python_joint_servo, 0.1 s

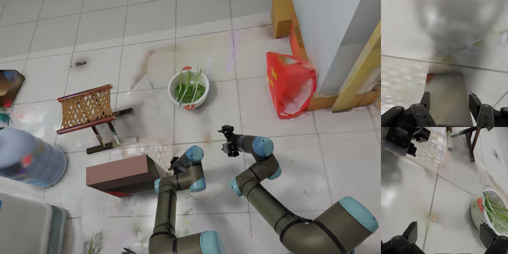R joints -70 -103 -116 -7 106 112, 631 -75 234, 54 48 -69, 81 -7 58, 87. L joints -93 -113 -108 -48 125 -88, 569 232 104, 4 57 -82, -100 7 0, 60. Camera 140 -46 1503, 43 7 -90, -23 -95 -19
right.servo_j([-1.217, -1.791, -2.031, -0.129, 1.844, 1.948])
right.gripper.move(0.087)
left.servo_j([-1.617, -1.974, -1.878, -0.846, 2.187, -1.528])
left.gripper.move(0.060)

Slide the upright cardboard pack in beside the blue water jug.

right.gripper.move(0.088)
left.servo_j([-1.586, -1.983, -1.871, -0.821, 2.186, -1.490])
left.gripper.move(0.059)
